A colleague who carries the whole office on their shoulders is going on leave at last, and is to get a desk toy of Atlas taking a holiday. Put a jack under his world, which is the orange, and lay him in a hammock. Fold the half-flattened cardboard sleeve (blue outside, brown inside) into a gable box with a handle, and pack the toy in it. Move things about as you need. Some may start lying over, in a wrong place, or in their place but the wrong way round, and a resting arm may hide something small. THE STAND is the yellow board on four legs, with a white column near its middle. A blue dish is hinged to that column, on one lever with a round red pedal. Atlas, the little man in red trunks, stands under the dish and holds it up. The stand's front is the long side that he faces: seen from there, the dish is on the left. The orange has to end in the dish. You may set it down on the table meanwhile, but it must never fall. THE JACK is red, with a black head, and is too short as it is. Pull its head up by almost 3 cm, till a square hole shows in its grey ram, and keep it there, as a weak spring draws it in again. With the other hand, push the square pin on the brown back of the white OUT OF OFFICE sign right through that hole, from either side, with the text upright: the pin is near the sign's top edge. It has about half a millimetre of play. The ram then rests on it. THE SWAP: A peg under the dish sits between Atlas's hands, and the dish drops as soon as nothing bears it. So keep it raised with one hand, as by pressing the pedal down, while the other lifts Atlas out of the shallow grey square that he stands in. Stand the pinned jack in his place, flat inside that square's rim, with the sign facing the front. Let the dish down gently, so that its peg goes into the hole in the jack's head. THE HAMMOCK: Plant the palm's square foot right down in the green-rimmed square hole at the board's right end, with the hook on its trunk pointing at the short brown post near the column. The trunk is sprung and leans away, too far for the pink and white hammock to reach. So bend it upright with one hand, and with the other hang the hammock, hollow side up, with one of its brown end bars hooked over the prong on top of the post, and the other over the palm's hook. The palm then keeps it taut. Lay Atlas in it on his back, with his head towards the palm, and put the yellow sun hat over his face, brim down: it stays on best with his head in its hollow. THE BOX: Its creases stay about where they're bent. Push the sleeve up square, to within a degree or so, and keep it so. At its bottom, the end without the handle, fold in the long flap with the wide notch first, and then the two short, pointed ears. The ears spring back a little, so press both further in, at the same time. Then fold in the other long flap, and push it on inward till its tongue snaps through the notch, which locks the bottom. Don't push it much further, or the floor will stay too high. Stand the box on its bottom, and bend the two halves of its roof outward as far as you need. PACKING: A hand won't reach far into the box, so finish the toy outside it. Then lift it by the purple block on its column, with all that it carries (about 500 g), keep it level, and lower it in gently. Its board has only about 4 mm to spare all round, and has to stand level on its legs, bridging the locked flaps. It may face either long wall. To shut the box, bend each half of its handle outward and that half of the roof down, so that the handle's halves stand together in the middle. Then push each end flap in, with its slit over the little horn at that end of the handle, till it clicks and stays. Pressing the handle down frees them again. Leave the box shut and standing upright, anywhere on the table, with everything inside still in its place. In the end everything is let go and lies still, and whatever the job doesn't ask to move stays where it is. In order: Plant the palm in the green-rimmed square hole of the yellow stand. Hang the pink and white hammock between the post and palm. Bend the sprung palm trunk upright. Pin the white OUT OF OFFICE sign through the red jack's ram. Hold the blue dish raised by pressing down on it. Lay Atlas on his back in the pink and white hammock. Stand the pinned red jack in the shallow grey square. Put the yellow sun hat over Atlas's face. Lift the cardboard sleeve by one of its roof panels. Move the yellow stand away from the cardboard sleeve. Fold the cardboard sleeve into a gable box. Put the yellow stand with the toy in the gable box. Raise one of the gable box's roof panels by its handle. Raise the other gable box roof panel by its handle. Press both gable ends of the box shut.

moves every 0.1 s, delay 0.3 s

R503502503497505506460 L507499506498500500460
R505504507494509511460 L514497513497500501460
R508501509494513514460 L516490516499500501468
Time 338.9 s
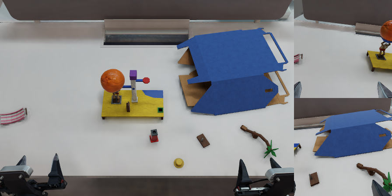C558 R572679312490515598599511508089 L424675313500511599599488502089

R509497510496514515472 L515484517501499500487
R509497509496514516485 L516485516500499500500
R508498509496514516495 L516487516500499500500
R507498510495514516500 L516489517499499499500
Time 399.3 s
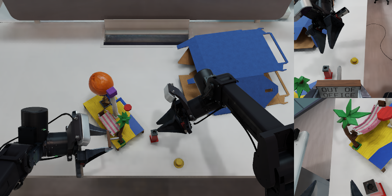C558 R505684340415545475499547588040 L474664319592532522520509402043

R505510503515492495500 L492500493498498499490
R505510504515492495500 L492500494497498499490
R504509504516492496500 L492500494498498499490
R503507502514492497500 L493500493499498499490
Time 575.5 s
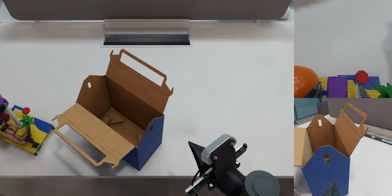C558 R522648311440520578579499561000 L389670353532559574591502459042

L499504500499498500473
L500504499498499500479
L500504499498499500479
L500504499498499500479
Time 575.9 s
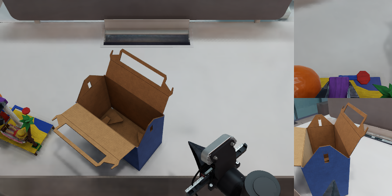C558 R522648311440520578579499561000 L389671353531559575592502460022

L500497499
L500490499
L500491499
L501493501
L501493502
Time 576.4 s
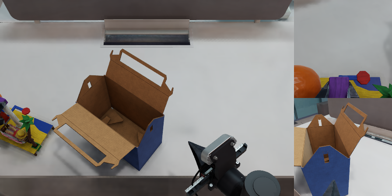C558 R522648311440520578579499561000 L389670353531561573592501461022

L501493502
L501493503
L501494503
L501493503
L501493503
L501493503
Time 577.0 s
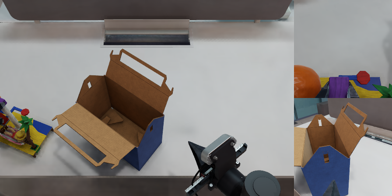C558 R522648311440520578579499561000 L389670352530562572592500461022

L501493503
L501493503
L501494503
L501494502503501500490
L501495502
L501495502
L501495502
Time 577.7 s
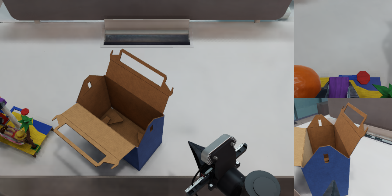C558 R522648311440520578579499561000 L389670353530562573592500462022

L501495502
L501495502503501501490
L501496502
L502497501
L502498500
L502498500
L502498500
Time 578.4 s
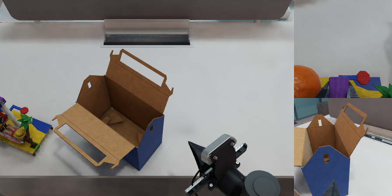C558 R522648311440520578579499561000 L388669353530561573592501462022

L502498500
L502498500
L502497500
L503497500
L502498500
L502498500
L502498500
L502498500
L505484500502500499490
L509469500
L514456500502500499490
L517452499502499499490
L518455497
L517458496499497499490
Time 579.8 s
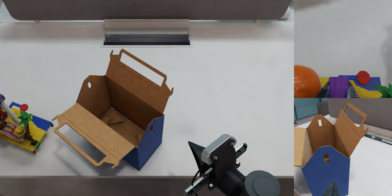C558 R522648311440520578579499561000 L390662353530560575592501462022

L515459495498496500490
L514458496498496501490
L514457496499496501490
L514459496499496500490
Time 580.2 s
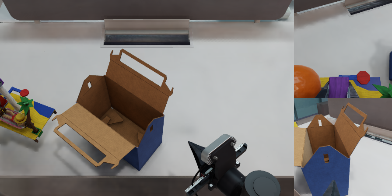C558 R522648311440520578579499561000 L398644353531557576593501462022

L513460496498495500490
L512462498497495500490
L515466498497496500490
L519470498497497500490
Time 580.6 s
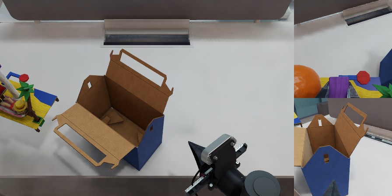C558 R522648311440520578579499561000 L405624352529556578593502464022

L525482497497499500490
L530493498497501501490
L522500500497500501490
L522501501499500502490
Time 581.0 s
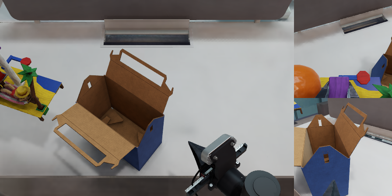C558 R522648311440520578579499561000 L414609351529555578594502465022

L524503502499500502490
L522501502500500502490
L524498502502501502490
L526498502502501503490
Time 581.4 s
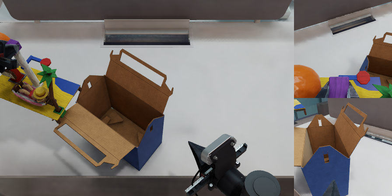C558 R522648311440520578579499561000 L426608350533558575591499460022

L522498503502500503490
L524498503502501502490
L526499503502500502490
L522499504502500502490
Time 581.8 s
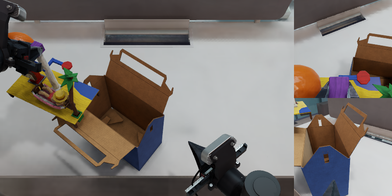C558 R522648311440520578579499561000 L440608349539558572588499453022

L524498504503500502490
L526498505503500502490
L522497506503500502490
L524498506502500502490
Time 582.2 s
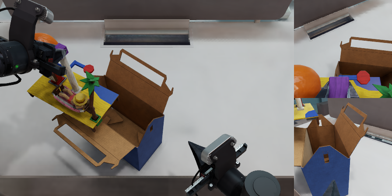C558 R522648311440520578579499561000 L452608347543558569585498448022

L527499507502500502490
L524500506502500502490
L522500506502500502490
L519498507503498502490
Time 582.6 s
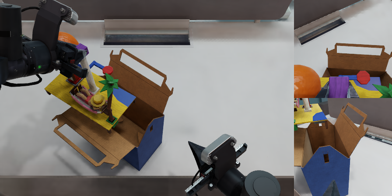C558 R522648311440520578579499561000 L466608347548558566581499442022

L516499508503497502490
L514500508502498502490
L507498509503497502490
L503502509502496502490
